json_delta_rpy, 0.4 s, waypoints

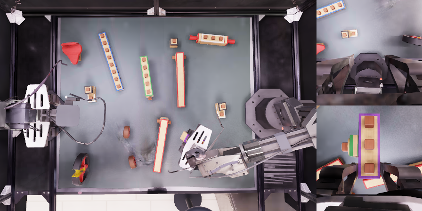R -87 -111 112, 18 3 -98, -88 45 -15, 31. L -1 284 268, -1 -3 -100, -100 0 1, 54. Camera 0 -1 846, 4 -1 -100, -1 -100 1

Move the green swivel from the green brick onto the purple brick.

{"right": {"position": {"x": -8.4, "y": -25.1, "z": 2.2}, "rotation": {"roll": -1.2, "pitch": 9.1, "yaw": -16.0}, "grip": 0.00}, "left": {"position": {"x": 1.7, "y": -3.4, "z": -6.2}, "rotation": {"roll": 1.6, "pitch": -0.4, "yaw": 0.0}}}
